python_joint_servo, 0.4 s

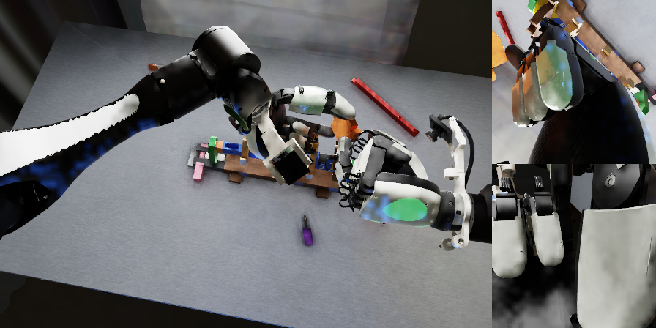R joints -32 -46 58 110 -62 85, 433 -111 242, 68 40 -62, 37 -91 -19, 29, tips 39 100 68, 42 48 77, 24 77 -1, 40 74 -13, 55 71 -26. L joints -1 -84 82 -2 74 -73, 474 -81 212, 39 -91 -17, 1 19 -98, 51, tips 18 -110 85, 21 -36 91, 15 -74 14, 32 -73 3, 49 -72 -7. Camera 152 16 750, 40 6 -92, 14 -99 0
right.servo_j([-0.558, -0.801, 1.015, 1.915, -1.085, 1.492])
right.gripper.move(0.029)
right.move_thumb(0.039, 0.100, 0.068)
right.move_index(0.042, 0.048, 0.077)
right.move_middle(0.024, 0.077, -0.001)
right.move_ring(0.040, 0.074, -0.013)
right.move_little(0.055, 0.071, -0.026)
left.servo_j([-0.023, -1.466, 1.436, -0.042, 1.295, -1.273])
left.gripper.move(0.051)
left.move_thumb(0.018, -0.110, 0.085)
left.move_index(0.021, -0.036, 0.091)
left.move_middle(0.015, -0.074, 0.014)
left.move_ring(0.032, -0.073, 0.003)
left.move_little(0.049, -0.072, -0.007)

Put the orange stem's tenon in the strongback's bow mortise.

right.servo_j([-0.574, -0.872, 1.067, 1.925, -1.054, 1.461])
right.gripper.move(0.026)
left.gripper.move(0.006)
left.move_index(0.021, -0.035, 0.091)
